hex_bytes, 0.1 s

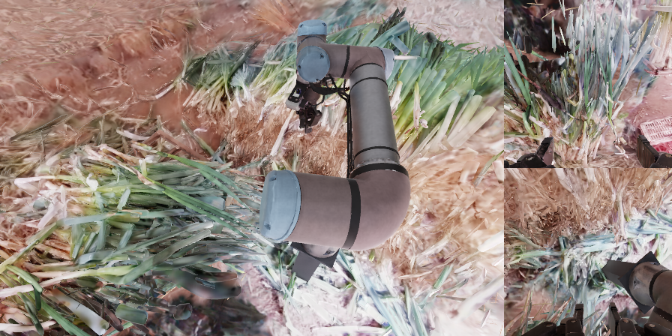R 182 632 651, 7 98 -18, 36 -19 -91, 29. L -553 507 -253, -44 85 27, -52 0 -85, 88. Camera 1361, 0 80 60, 100 0 0

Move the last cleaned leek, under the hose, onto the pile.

6A084C8558177E1860AC7800800800800800800000
